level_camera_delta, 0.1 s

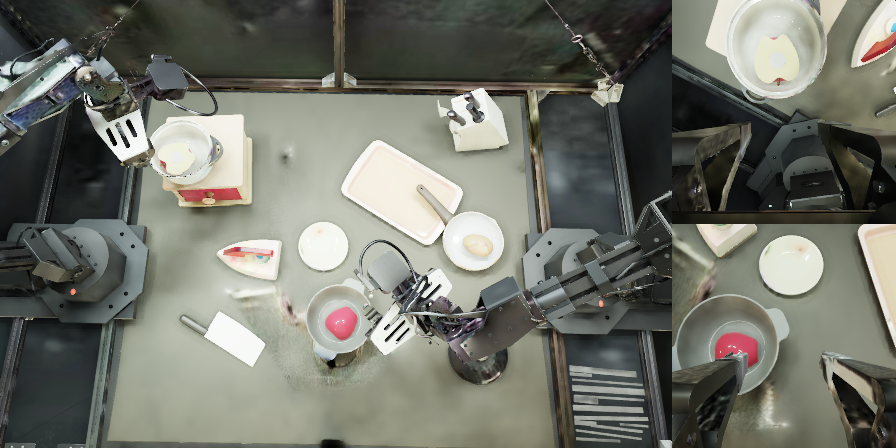R 75 858 127, -40 82 40, 72 1 69, 53. L -325 748 352, -1 100 -2, 50 -1 -86, 54. Camera 1001, 0 96 28, 100 0 0

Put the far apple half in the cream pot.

R500500500500500500501 L485496483498501502501
